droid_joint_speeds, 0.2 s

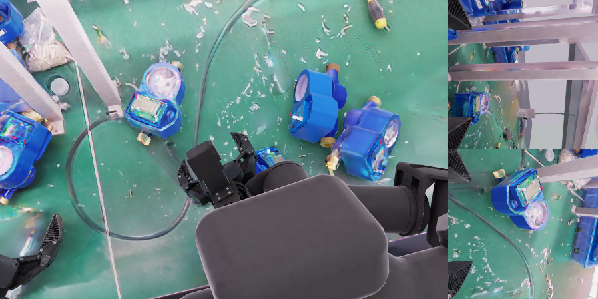R joints -18 -26 68 -127 -67 37 -86, 327 17 147, 73 8 -68, 24 -96 15, 98. L joints 64 81 -8 -98 46 -68 3, 295 337 237, 84 -53 -7, -54 -84 -1, 108. Camera 68 56 1176, 23 -6 -97, -24 -97 0

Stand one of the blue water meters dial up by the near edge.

[0.20, 0.20, 0.02, 0.17, 0.81, 0.60, 0.18, 0.13, 0.00, 0.00, 0.01, 0.00, 0.00, 0.00, -0.01, 0.00]
